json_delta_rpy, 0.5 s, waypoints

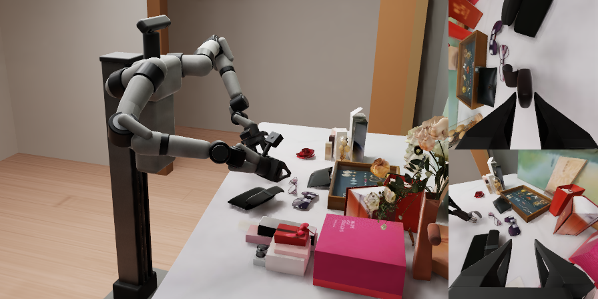R 563 -131 181, 46 78 -43, 86 -51 0, 41. L 379 219 79, 53 -38 -76, -85 -16 -51, 31. Base. Camera 977 -1625 818, -36 87 -34, 92 38 0

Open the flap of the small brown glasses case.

{"right": {"position": {"x": 0.0, "y": -0.3, "z": -0.1}, "rotation": {"roll": 0.0, "pitch": -0.1, "yaw": 0.0}}, "left": {"position": {"x": -16.0, "y": 22.4, "z": 8.3}, "rotation": {"roll": -1.6, "pitch": -1.7, "yaw": 1.2}, "grip": 0.28}, "base": {"forward": 0.0, "left": 0.0, "turn_left": 0.1}}
